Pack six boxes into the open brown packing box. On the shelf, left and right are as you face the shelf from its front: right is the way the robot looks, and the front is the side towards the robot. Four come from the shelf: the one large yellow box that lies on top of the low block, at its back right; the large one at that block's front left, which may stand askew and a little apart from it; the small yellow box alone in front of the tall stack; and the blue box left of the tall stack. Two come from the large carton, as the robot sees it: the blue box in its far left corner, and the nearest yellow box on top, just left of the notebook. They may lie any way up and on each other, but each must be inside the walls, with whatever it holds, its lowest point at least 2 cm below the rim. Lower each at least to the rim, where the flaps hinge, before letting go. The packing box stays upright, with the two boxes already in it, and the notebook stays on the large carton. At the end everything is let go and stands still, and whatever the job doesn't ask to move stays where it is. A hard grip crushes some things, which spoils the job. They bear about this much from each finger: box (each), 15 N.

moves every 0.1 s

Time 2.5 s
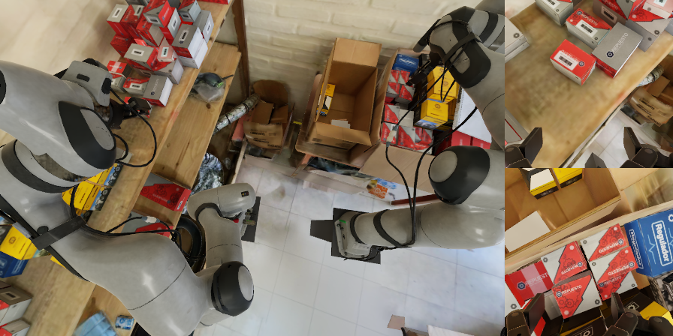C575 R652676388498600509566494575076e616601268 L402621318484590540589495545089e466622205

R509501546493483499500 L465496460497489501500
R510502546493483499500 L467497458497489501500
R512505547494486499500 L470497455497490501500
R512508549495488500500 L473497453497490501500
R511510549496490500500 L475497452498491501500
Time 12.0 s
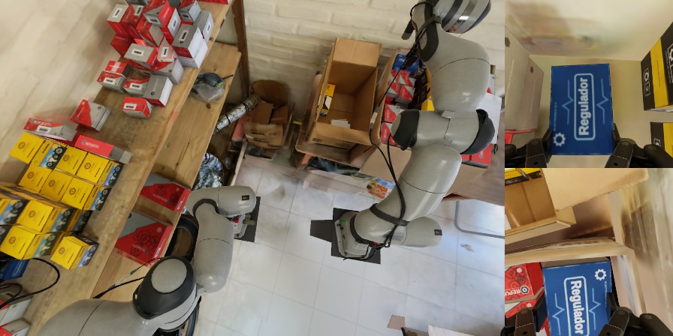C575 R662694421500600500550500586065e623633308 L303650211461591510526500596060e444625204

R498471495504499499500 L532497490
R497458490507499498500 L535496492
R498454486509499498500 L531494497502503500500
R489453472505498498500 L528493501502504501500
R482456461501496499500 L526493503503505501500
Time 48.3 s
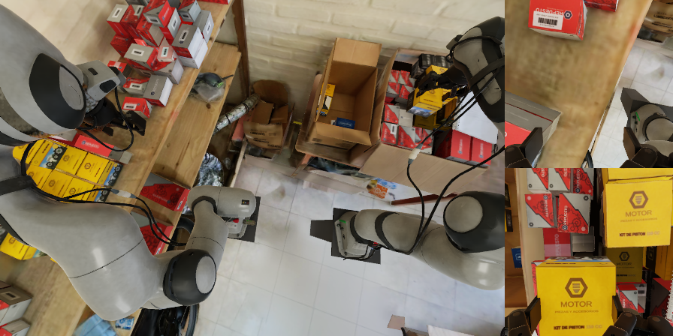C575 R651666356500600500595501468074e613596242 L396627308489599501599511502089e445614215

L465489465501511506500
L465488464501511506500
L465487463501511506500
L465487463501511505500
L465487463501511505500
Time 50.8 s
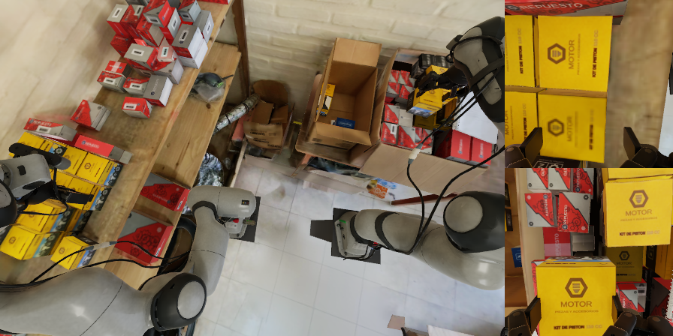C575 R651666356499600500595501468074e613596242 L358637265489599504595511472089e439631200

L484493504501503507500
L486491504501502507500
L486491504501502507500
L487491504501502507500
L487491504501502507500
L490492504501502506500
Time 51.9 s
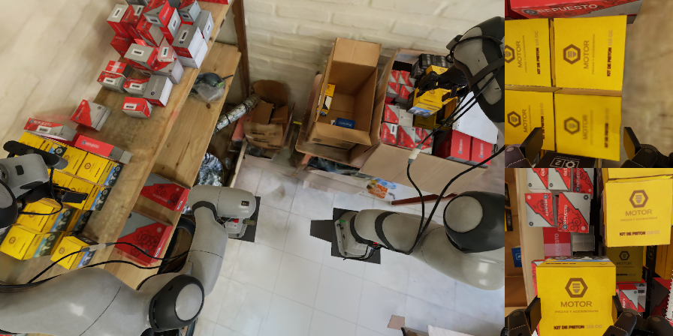C575 R651666356499600500595501468074e613596242 L354635267483598506594518470089e437633199

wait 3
R490502510 L500506500
R480503521 L500511501
R471504530 L500515502
R465505538 L500518501
R464506543499500498500 L499518500
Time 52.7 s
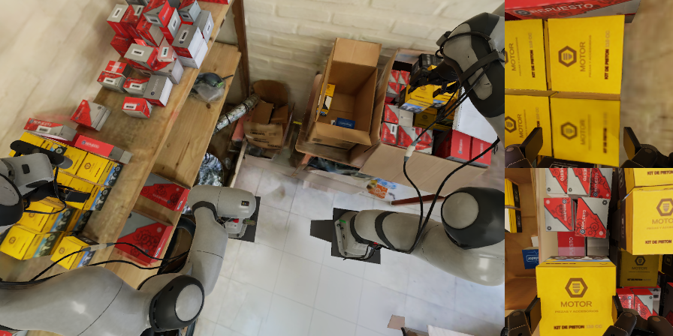C575 R643666361499600500595501469074e613596246 L355637267483599504593517468089e437634199

R466507543 L498518499
R467507544 L498516499
R467506543 L499514499502497500500
R468505542 L499513499501497500500
R467505542501501500500 L499511499501497500500
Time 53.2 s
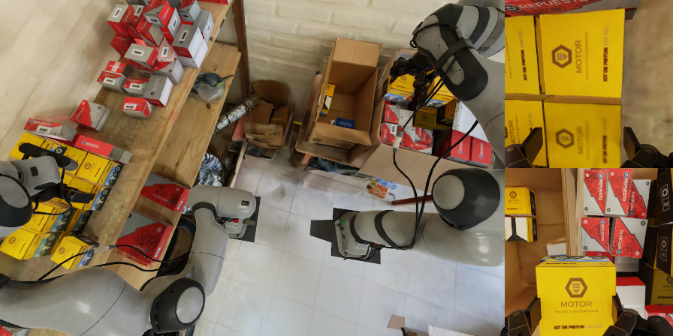C575 R631668375499600499595500470074e612598257 L355641267483598505593517467089e437636197

R466505542 L499510499501497500500
R466505541 L499509499501497499500
R466505542500501499500 L501508498501497499500
R465505542 L503507498501496499500
R465505541500500499500 L505506497501496499500
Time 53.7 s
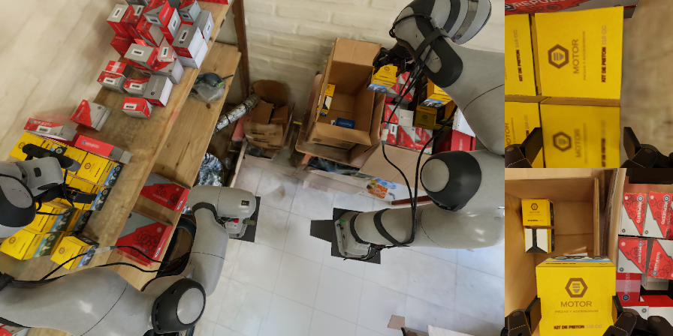C575 R619670388499600500596501471074e611601268 L355642267483599505593517467089e437637197

R466510540 L507506496501496500500
R467515539 L510505496501496500500
R469517536 L512505496501497500500
R476528530 L514505496501497498500
R483537524500501499500 L515506495501497497500
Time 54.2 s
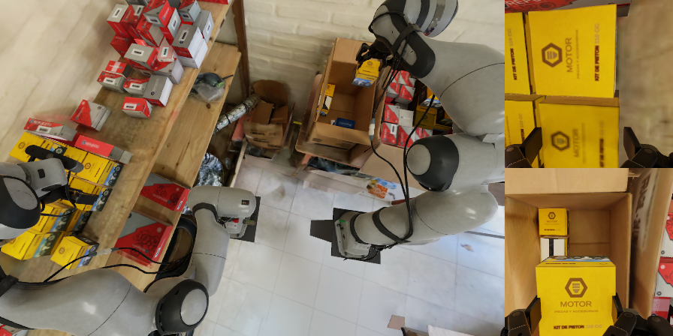C575 R608676399499600499596501473074e609606280 L356643266482598504593518467089e439638196

R489541519 L516507495501497496500
R494545513 L516506496500497494500
R497548508501500499500 L516506496499497492500
R498549502 L516505497499497491500
R499550499 L514504499499497489500
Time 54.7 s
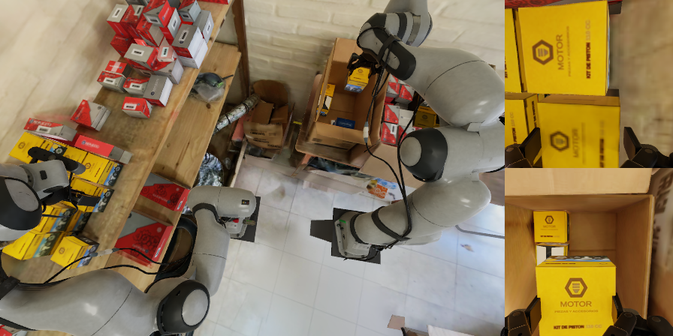C575 R607693404499600498596500473074e609609286 L358643265484599503593516467089e439638195

R499550498 L510502500499496488500
R499549497 L507501501498496488500
R499550497 L505499502497496487500
R499551497 L504497503497496487500
R499550498 L503495503496496488500
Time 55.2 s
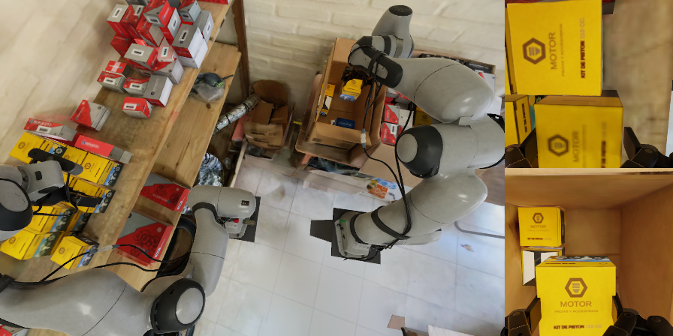C575 R607711403499600498596500473074e609611289 L359645265493600503594508467089e437637197

R499550498 L503493503497496490500
R499551498 L503493502497496492500
R498549498 L504493502498496494500
R498549498 L505494501498496495500
R498546498 L505495501499496495500
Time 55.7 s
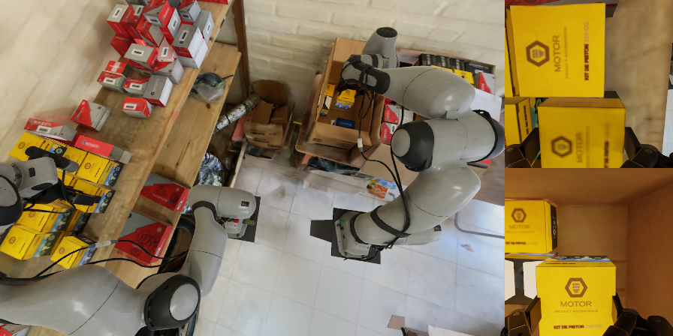C575 R607729403499600498596500472074e609615294 L359644265497600501594503467089e435634199

R498541498 L503496500499496496500
R498535498 L502497500499497497500
R498523498 L501498500
R498518498
R498515498
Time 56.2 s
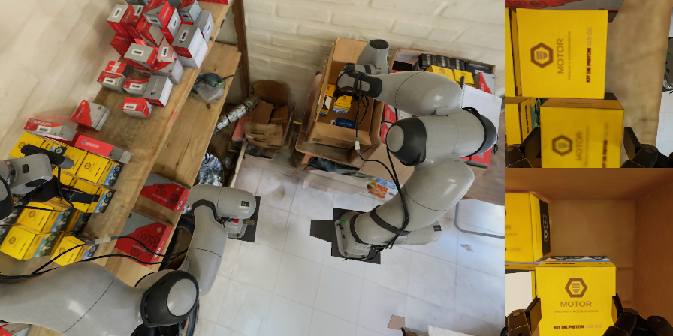C575 R607739404500600498596500472074e609619298 L360643266501600500595499470089e435631202

R498514498 L501501498
R497515497 L501502499
R497515497 L501502499
R497512497 L500502500
R497511497 L500502501
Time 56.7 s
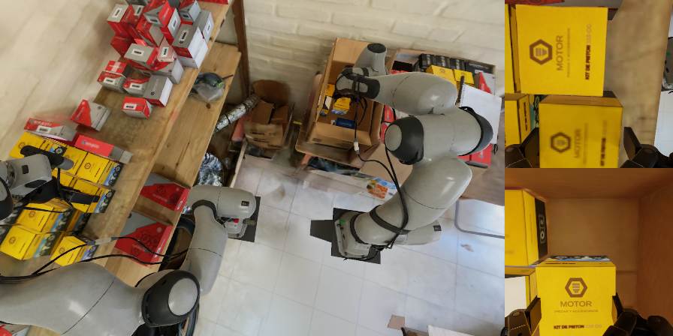C575 R607743404500600498596500472074e609620299 L360643265501600500596499471089e436630202

R497511497 L500502502
R497511497 L500502502
R497509497 L500502502
R497507497 L500502501
R497505497 L500502501
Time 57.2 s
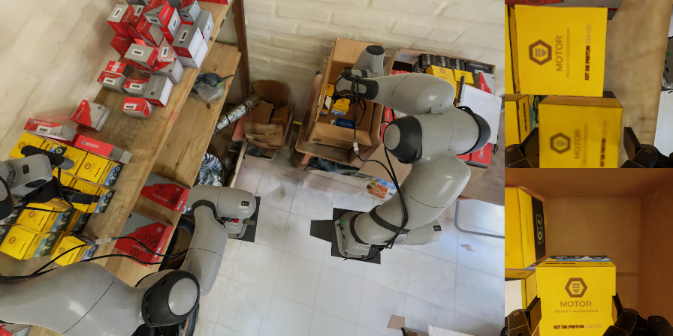C575 R607746404500600498596500472074e609621300 L360643265501600500596499471089e436630202

R497504497
R497503496
R497501496
R498499496
R498499496
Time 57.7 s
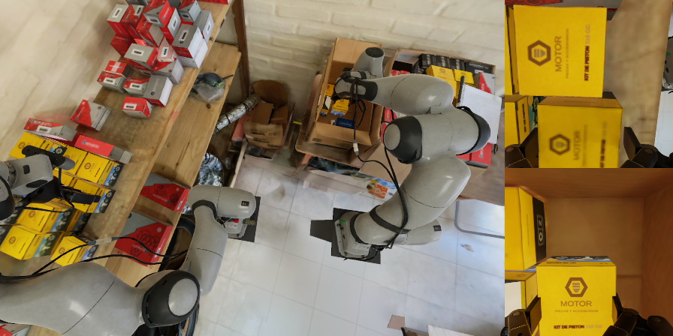C575 R607747404500600500596500472074e609621300 L360643265501600500595499470089e436631201

R499499496
R500498496
R501498496
R501498497
R502497499
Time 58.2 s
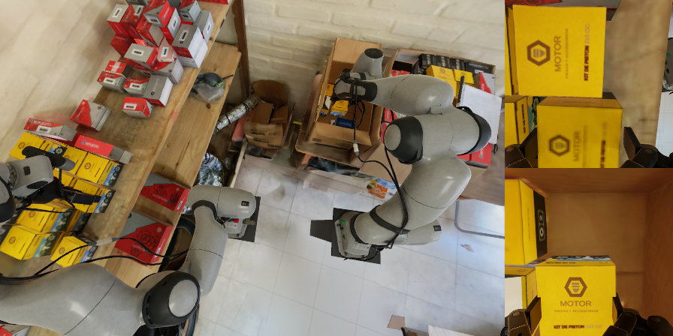C575 R606747403499600499596501473074e608621299 L360644265501600501595499470089e435632201

R502497501
R502497502
R502498502
R502499502
R502499501
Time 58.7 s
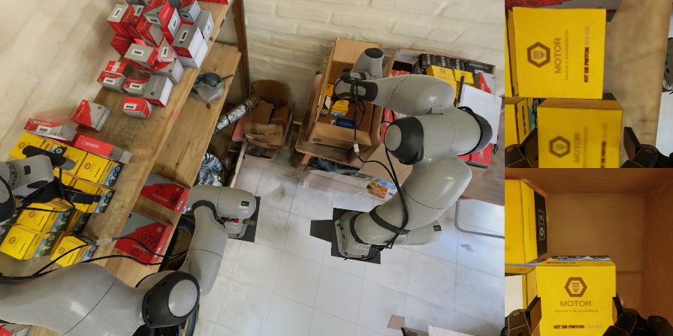C575 R606746403500600500596500473074e608620299 L360643265501600501595500470089e435632201

R502500501
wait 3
R501500501500500500511 L497500498499501500500
R501500501500500500511 L496501498
R500485501500500500511 L496501498499502500500
R500470501 L497501498
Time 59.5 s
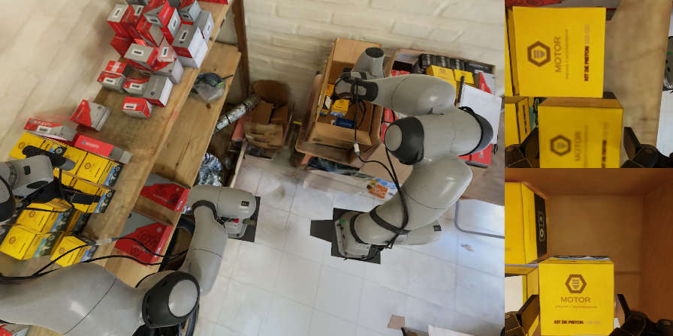C575 R607745403500600500596500473085e609620298 L360643265500600500595500469089e435632201

R500458500 L497501499
R500463499 L497501499
R500462498 L497501499
R500462498 L498501499
R500460499 L498501499
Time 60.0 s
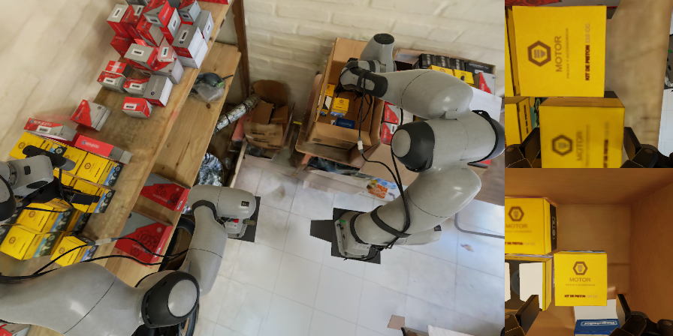C575 R607729403500600501596500473086e609614292 L359644265500600500595500468089e435632201

R500469500
R499467500
R499465500
R499459500 L501498499
R499468501
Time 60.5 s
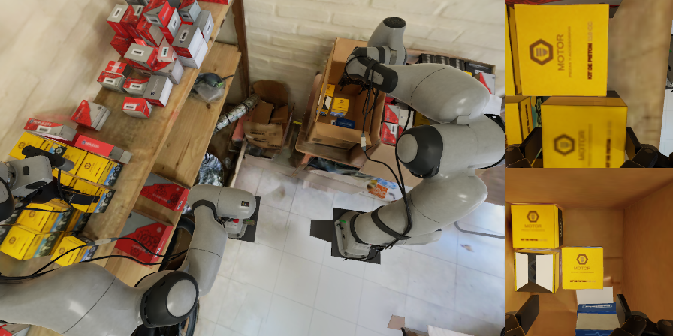C575 R607714403500600501596500473086e609611288 L359644265500600500595500468089e435632201

R499465501 L501499500500501500492
R499464501 L501500500500501500492
R499460501 L501500500500500500492
R499468502
R499466502500500500500
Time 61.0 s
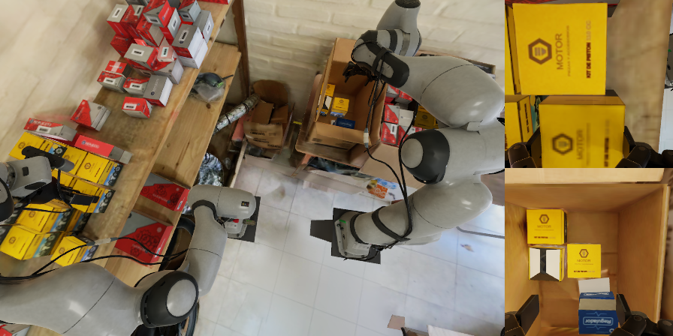C575 R607699403500600501596500473086e609608284 L359644265501600500595500467082e434632201

R499464502
R499459502500500499500
R499468502
R501467496501500500500
R503467491
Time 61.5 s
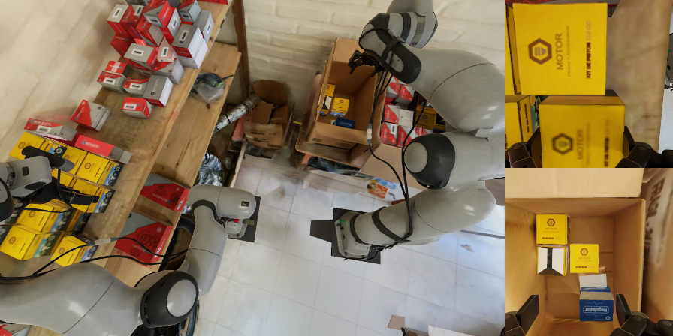C575 R607685402501600503596500474086e609606280 L359644265501600500595500467082e434632201

R506465486501500500500
R511469476 L503491500
R516476468501499499500 L504483499
R517485462501499500500 L506476499
R518494457501498500500 L511464497
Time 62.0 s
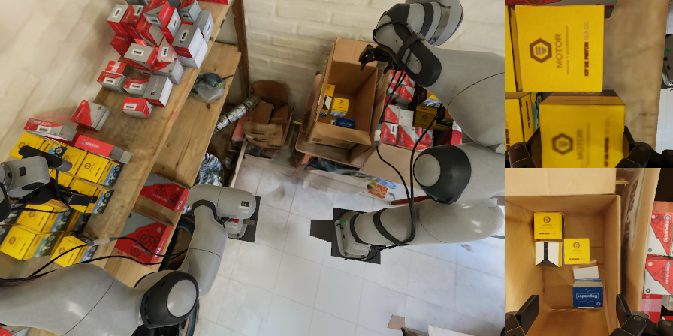C575 R613673394502600505596500472086e610602270 L359641264500600501595500467082e435631202

R518498454 L516456497
R519499454502497500500 L521449497
R513502467502497500500 L517459499
R513501468503497500500 L518458500
R513501467503497500500 L519457500
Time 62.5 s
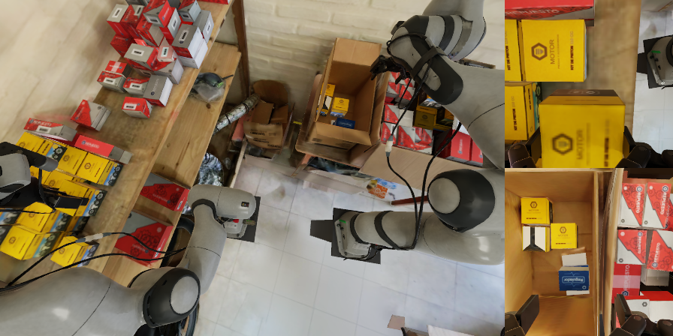C575 R619671380502600506596500472086e611597255 L365628262499600501595502468082e436627204

R516500463503497500500 L522453499
R519498459503497500500 L517462500
R520496456504497499500 L511473502
R519496457504497499500 L506485505
R519496457504497500500 L504492506
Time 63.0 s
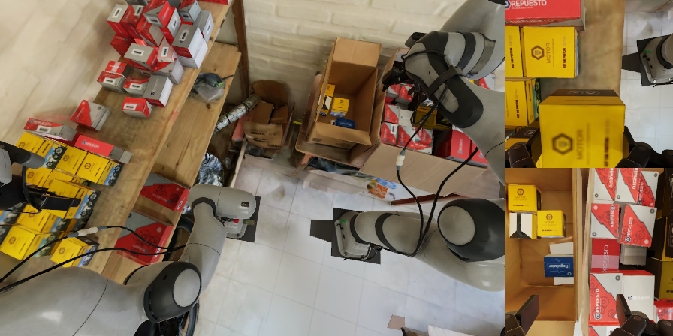C575 R627669365503600508596499473086e611596240 L369619260499600501595502469082e437622208

R519496457504497500500 L504494506
R519496460504498500500 L504495505
R520495460504498499500 L502495504
R521494460504497499500 L501496502
R521494462504497499500 L500498501
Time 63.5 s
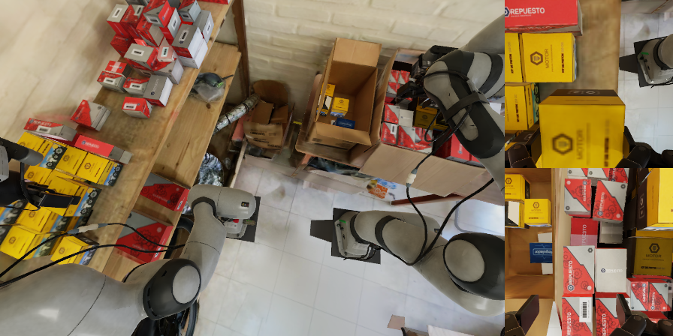C575 R635667350504599511596500473086e610598224 L370617262500600501594500467082e437621210

R523493462504497500500
R524492462503497500500
R523492464503497500500 L500501497
R516494473502498500500 L500501497
R513495477
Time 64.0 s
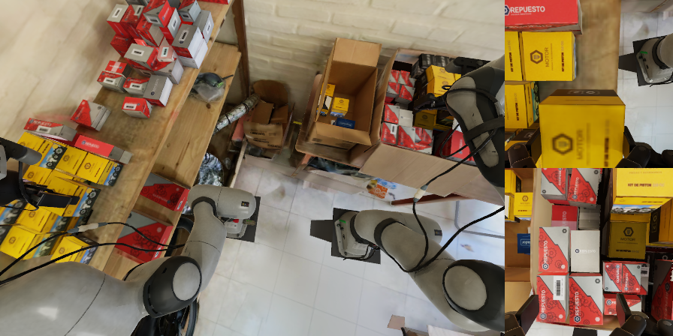C575 R644664338504599515597500474086e609601212 L370617261501600500595499468082e438620211

R511496481
R511496483501497499500
R511496485 L500501502
R509496487 L500501502
R507496488 L500501502
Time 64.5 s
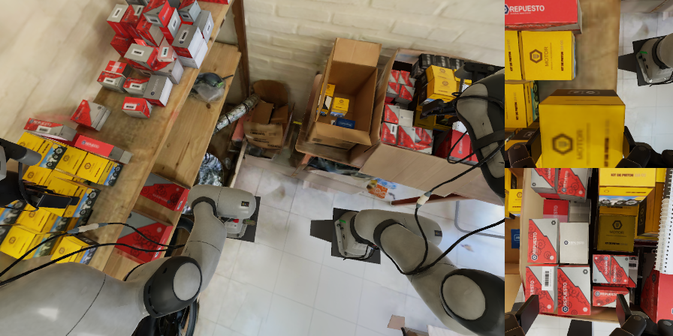C575 R648663332504599516597500474086e609603208 L370617261501600500595499468082e438620211

R506496490 L500501502
R506496490
R506497491
R506497491
R504497493
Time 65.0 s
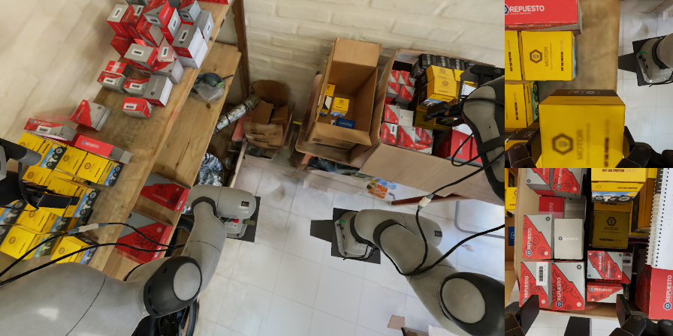C575 R651662330504599516597500475086e608604206 L370617261501600500595499468082e438620211

R502498495
R500498497
R500498498
R500498498
R500498498
R500498498
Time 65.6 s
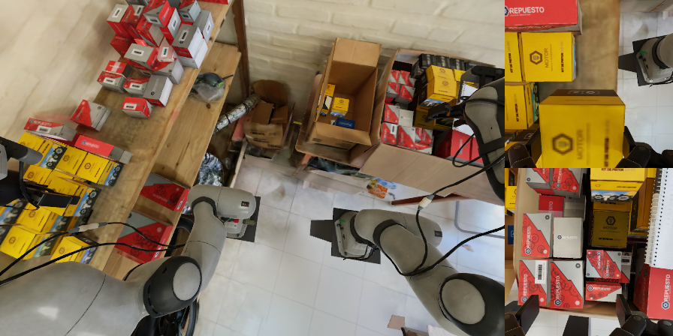C575 R651662329504599516597500476086e608604205 L370617261501600500595499467082e438620211

R500499498
hold
hold
hold
hold
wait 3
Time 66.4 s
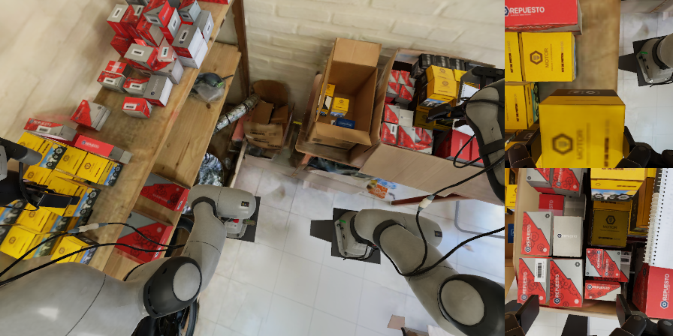C575 R651662328504599516597500476086e608604205 L370617261501600500595499467082e438620210

hold
hold
hold
hold
hold
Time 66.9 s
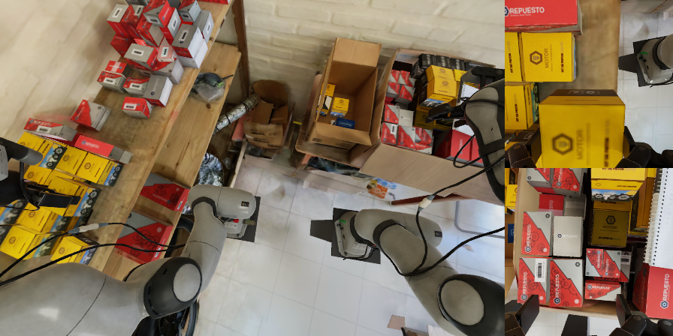C575 R651662328504599516597500477086e608604205 L370617261500600500595500468082e438620210

hold
L506500513
L513499526
L519499537501500500500
L523500543
L523500544501500499500
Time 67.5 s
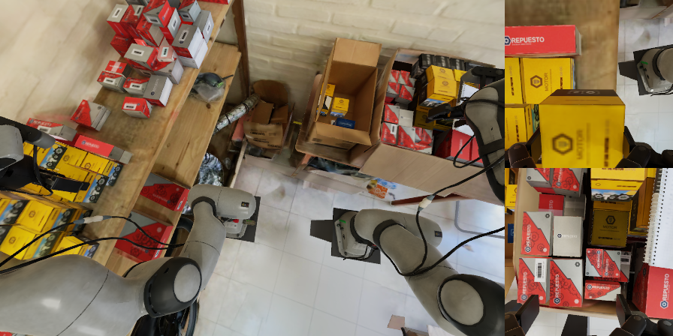C575 R651662328504599516597500477086e608604205 L375617272499600502595501468082e437620211

L522500543
L521500543501499498500
L520499543
L520498543
L520498544499499498500
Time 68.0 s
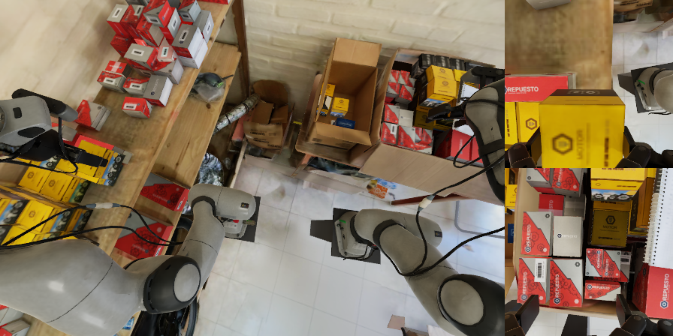C575 R651662328504599516597500477086e608604205 L384617288500600506594502467082e436618213

L520497545
L520498545499498498500
L520498544
L521499543499498498500
L521499542
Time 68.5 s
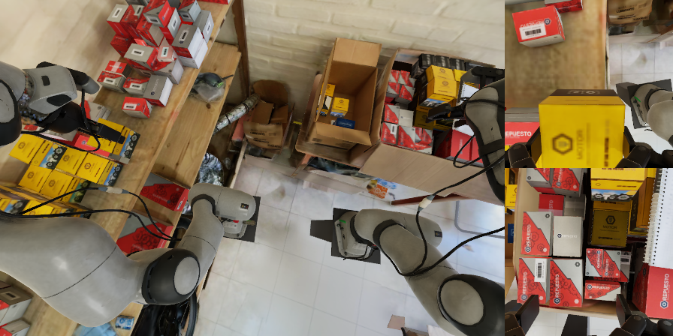C575 R651662328504599516597500477086e608604205 L394617304501600508595501468082e437615217

L523499542499499498500
L524499541499499498500
L525499540500498499500
L526500539
L528501538499498499500
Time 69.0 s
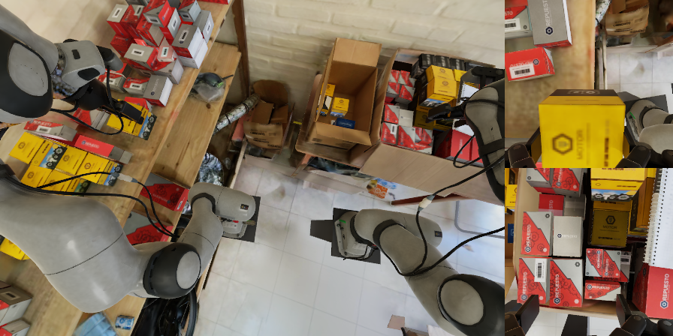C575 R651662328504599516597500477086e608604205 L405616318501599511595502468082e437612221

L529503537499498498500
L530505535
L530507534499498498500
L531509533500499498500
L532511531
